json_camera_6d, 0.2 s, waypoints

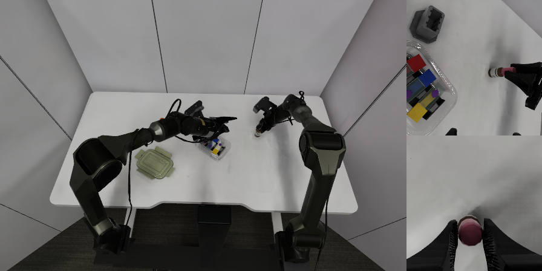R 250 -43 1039, -31 30 90, 63 -65 43, 21. L 63 -15 885, 58 10 81, 75 -45 -49, 44. Camera 910, 0 -56 -83
{"right": {"position": [0.250, -0.043, 1.039], "rotation": [-0.710, -0.704, -0.016, 0.630, -0.645, 0.431], "gripper": 0.021}, "left": {"position": [0.063, -0.015, 0.885], "rotation": [-0.313, -0.888, 0.337, 0.749, -0.449, -0.487], "gripper": 0.044}}

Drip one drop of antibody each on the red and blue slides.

{"right": {"position": [0.251, -0.044, 1.039], "rotation": [-0.709, -0.705, -0.015, 0.632, -0.645, 0.430], "gripper": 0.008}, "left": {"position": [0.062, -0.027, 0.868], "rotation": [-0.472, -0.789, 0.394, 0.610, -0.615, -0.500], "gripper": 0.044}}
